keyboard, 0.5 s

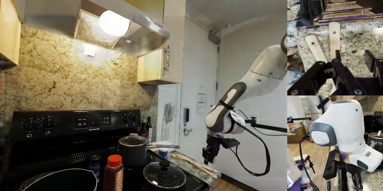R 405 362 728, -11 99 12, -86 -3 -51, 45. Camera 447, 0 -2 100, 100 -5 0

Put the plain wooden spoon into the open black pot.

> d8 f10 w6 x1
